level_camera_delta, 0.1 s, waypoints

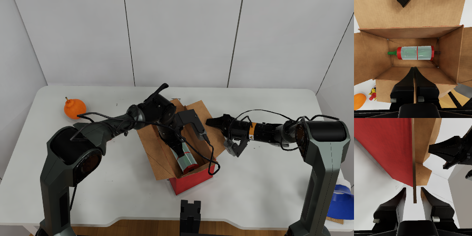R 116 842 627, -87 29 39, -37 -92 -15, 35. L -9 838 558, 15 97 18, 39 11 -91, 0. Camera 980, 0 79 62, 100 0 0

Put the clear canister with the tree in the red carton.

R499500501500500500465 L500499501500500500500
